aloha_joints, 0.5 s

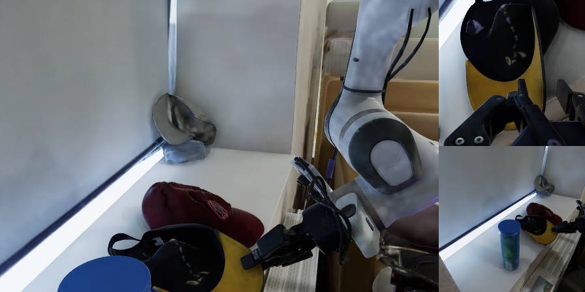R joints -6 18 -4 -158 152 127 53, 444 -13 38, 80 22 -56, -25 -73 -64, 37. Camera 313 509 420, 33 -89 -30, -94 -35 0
[-0.113, 0.318, -0.077, -2.766, 2.649, 2.223, 0.931, 0.43]

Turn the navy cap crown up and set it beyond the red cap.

[-0.113, 0.322, -0.080, -2.765, 2.650, 2.219, 0.923, 0.43]
